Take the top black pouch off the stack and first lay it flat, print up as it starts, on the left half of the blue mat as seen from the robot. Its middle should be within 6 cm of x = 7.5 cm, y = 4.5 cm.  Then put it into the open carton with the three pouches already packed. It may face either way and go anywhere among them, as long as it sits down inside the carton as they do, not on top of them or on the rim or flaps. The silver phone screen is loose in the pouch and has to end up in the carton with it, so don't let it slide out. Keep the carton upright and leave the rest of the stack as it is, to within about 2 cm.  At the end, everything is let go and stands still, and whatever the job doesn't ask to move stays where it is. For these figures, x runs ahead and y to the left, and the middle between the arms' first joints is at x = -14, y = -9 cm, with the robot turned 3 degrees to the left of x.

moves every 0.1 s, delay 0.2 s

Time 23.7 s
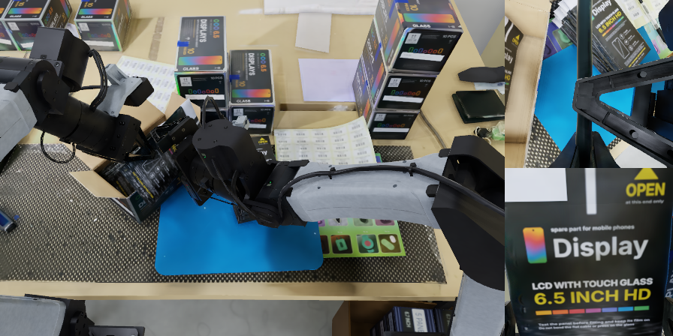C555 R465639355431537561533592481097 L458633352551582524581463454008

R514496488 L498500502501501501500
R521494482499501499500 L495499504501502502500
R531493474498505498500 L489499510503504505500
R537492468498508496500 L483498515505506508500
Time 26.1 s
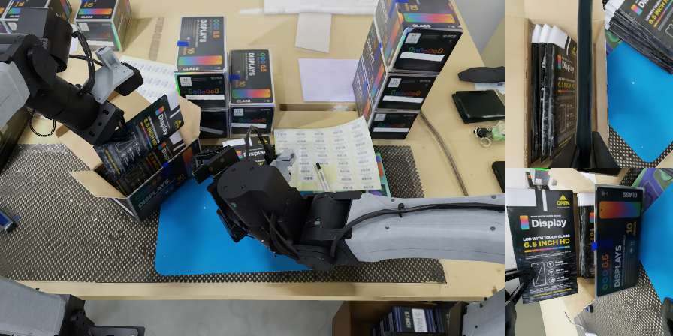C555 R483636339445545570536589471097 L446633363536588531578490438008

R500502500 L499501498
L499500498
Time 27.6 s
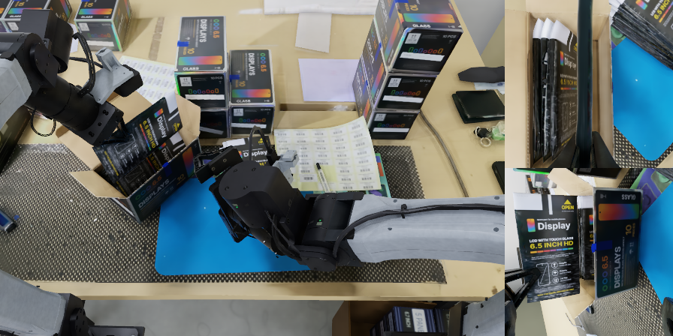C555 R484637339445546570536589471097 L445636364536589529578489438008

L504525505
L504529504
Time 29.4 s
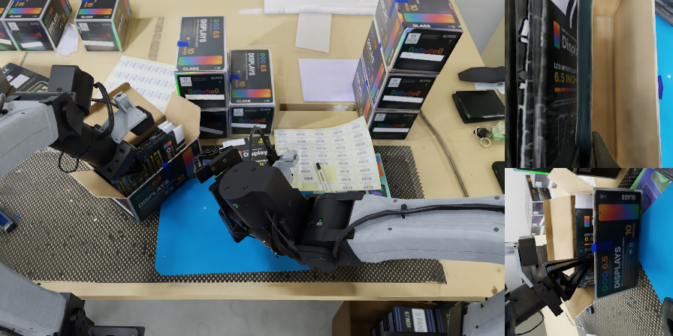C555 R484637339445546570536589471097 L445659364536589529578489438008

L503508499
L503507498
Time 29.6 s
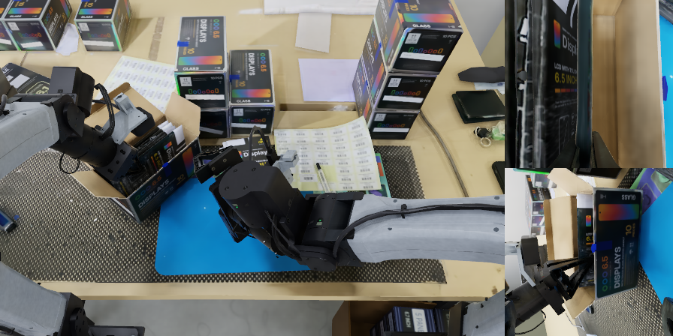C555 R484637339445546570536589471097 L445660364536589530578489438008

L502507498
L502507498
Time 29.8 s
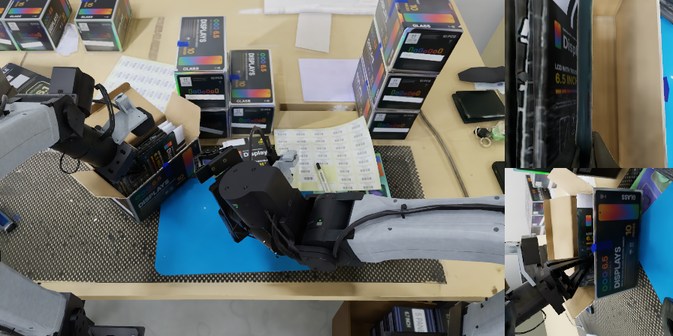C555 R484637339445546570536589471097 L445660364536589530578489438008

L502505499
L503502500
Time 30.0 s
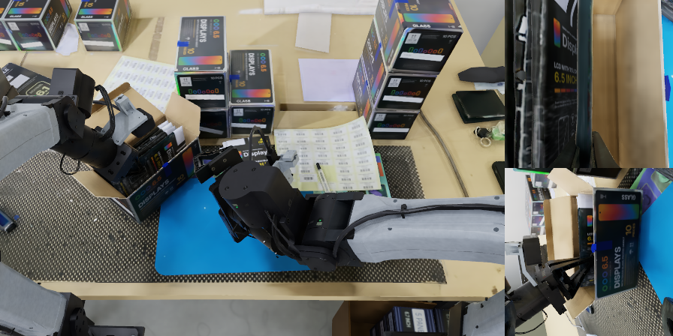C555 R484637339445546570536589471097 L445661364536589529577489438008

L502500501
L502499501
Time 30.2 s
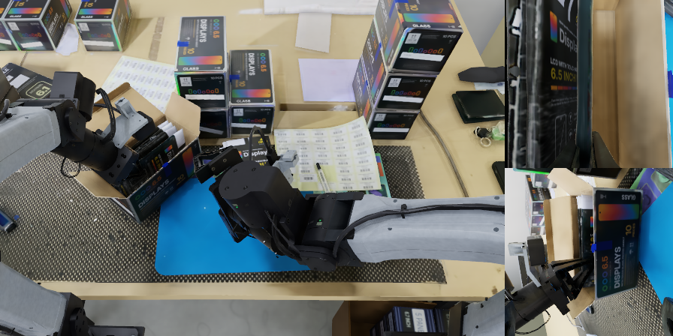C555 R484637339445546570536589471097 L445662364536589530577489437008

L502499500
L502499500
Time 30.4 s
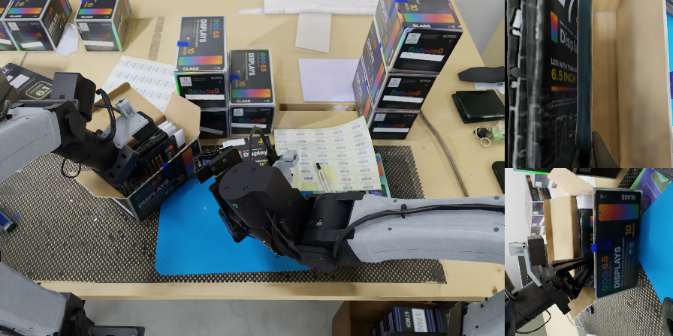C555 R484637339446546570536589471097 L445662364536588530577490437008

hold
hold
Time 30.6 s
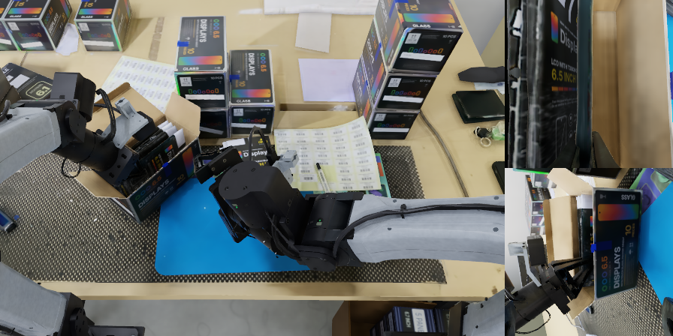C555 R484637339446546570536588471097 L445662364536588530577490437008

L501499500499500499514
L501499499499500499508
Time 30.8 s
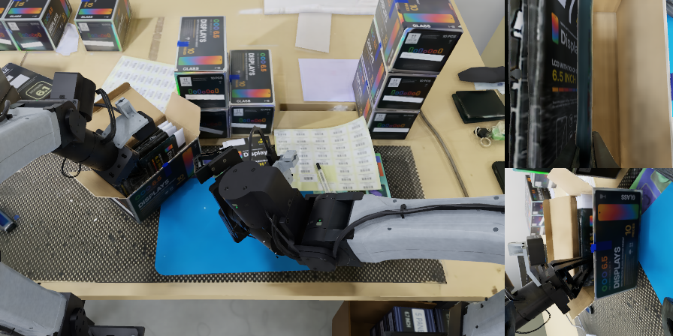C555 R484637339446546570536588471097 L446662364536588530577490437008

hold
hold
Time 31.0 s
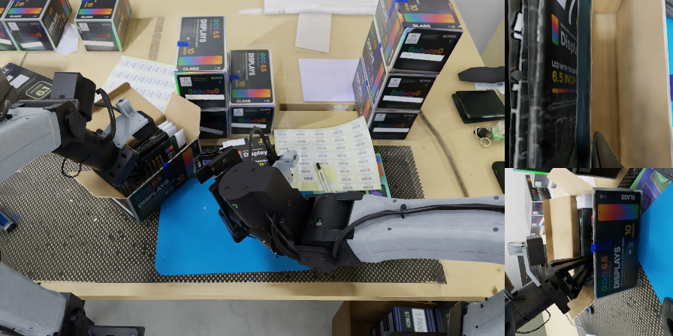C555 R484637339446546570536588471097 L446662364537588530577490437015

hold
hold
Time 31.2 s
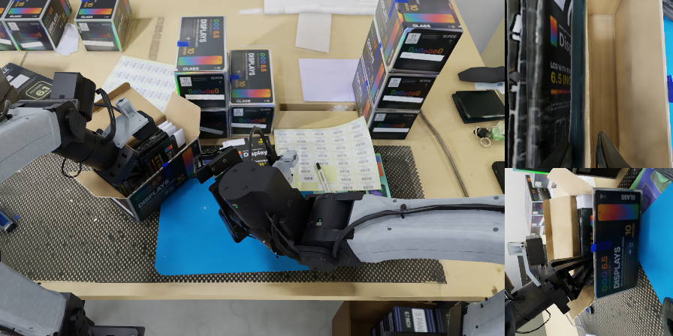C555 R484637339446546570536588471097 L446662364537588530577489437016

hold
L500487500
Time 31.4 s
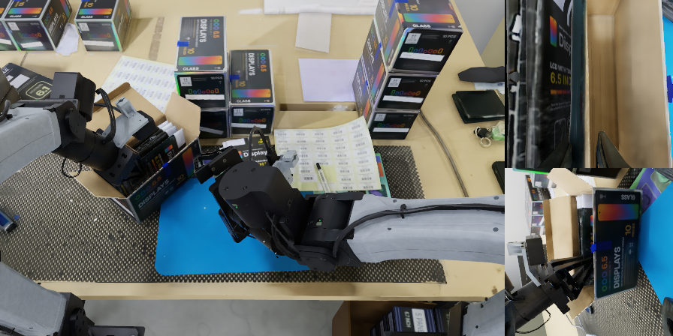C555 R484637339446546570536588471097 L446662364537588530577489437016

L500475500
L498458502500500500519
L497447501500499500519
L496440499499500500536
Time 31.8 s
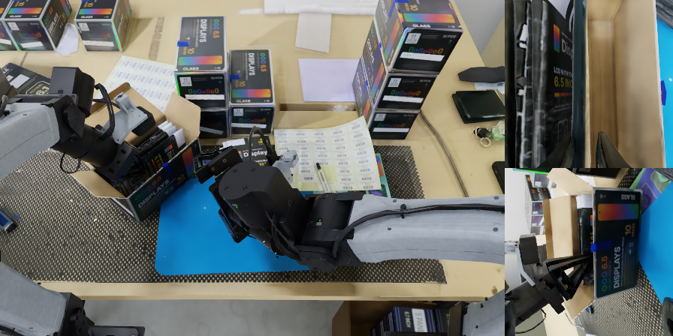C555 R484637339445546570536588470097 L446658365537588531577489437020

L494437496498500500526
L494456491497500500514
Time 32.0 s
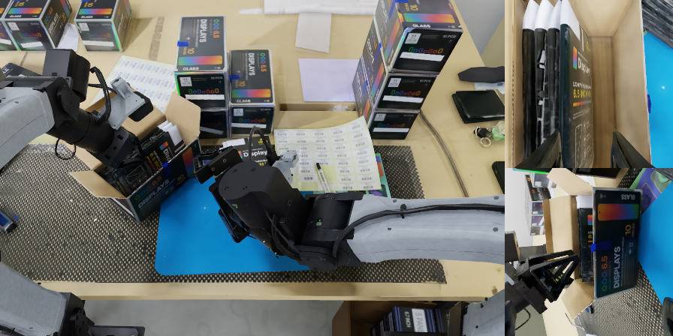C555 R484637339445546570536588470097 L446648368537587532577490437046

L496479487496500501500
L497498483494500501500
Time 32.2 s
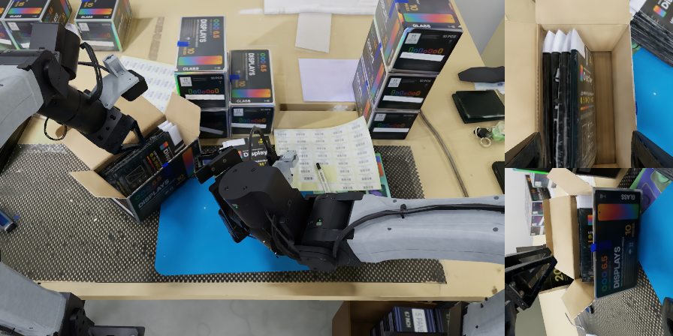C555 R484637339445546570536588470097 L445640370537586534577492437059

L497499487496500501500
L498498491
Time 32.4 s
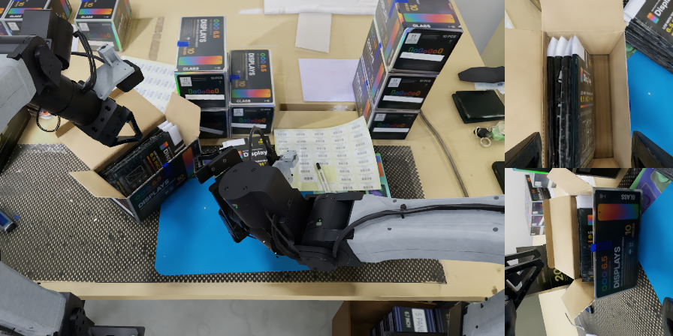C555 R484637339445546570536588470097 L445637369538587533577490437059

L498497494
L498497495
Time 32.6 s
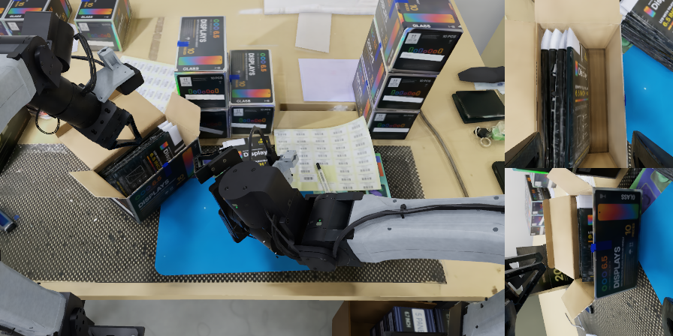C555 R484637339445546570536588470097 L445638368538587531577489437059

L498496497
L498496498
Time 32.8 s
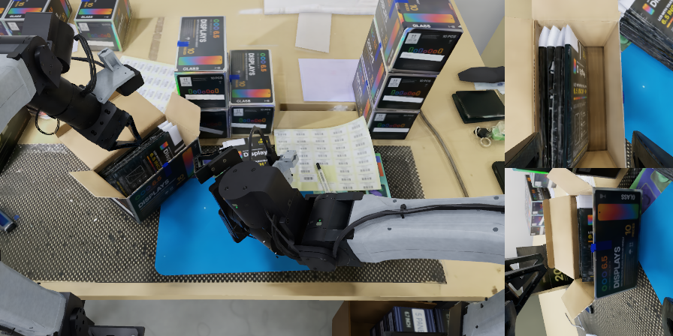C555 R484637339445546570536588470097 L445638367538588530577488437059

L498497500
L498499501
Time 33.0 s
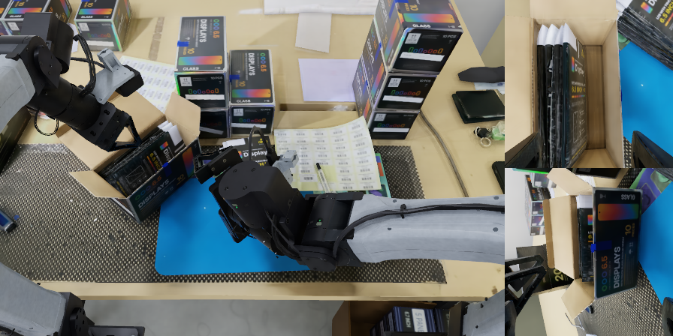C555 R484637339445546570536588470097 L445637366538588530577489437059

hold
hold
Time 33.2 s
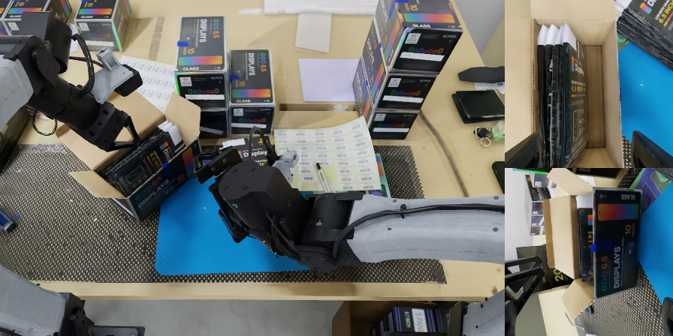C555 R484637339445546570536588470097 L445637366538588530577489437059

hold
hold
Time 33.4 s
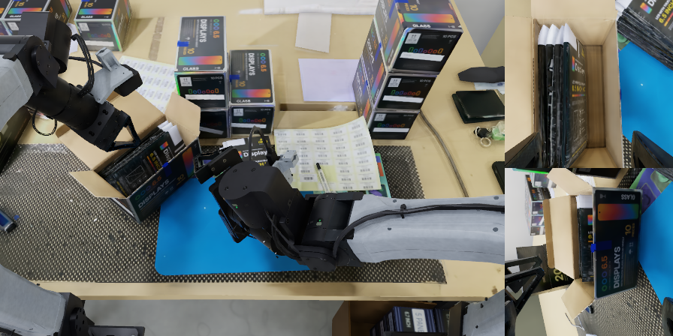C555 R484637339445546570536588470097 L445637366538588530577489437059

hold
hold
